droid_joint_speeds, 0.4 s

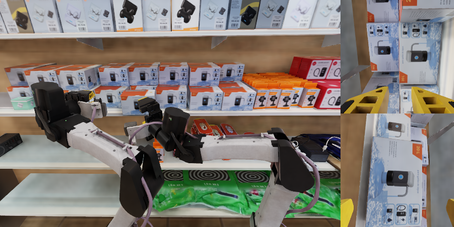R joints 71 87 73 26 34 -107, 240 180 327, 80 58 17, -24 5 97, 93. L joints 64 63 74 -2 79 81, 250 368 381, 97 -25 3, 3 0 -100, 22. Camera -318 74 568, 92 1 -39, 1 -100 0

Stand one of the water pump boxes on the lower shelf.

[-0.04, 0.11, 0.15, -0.06, -0.05, 0.01, 0.00, 0.01, 0.02, 0.05, -0.03, 0.01, 0.01, 0.78]
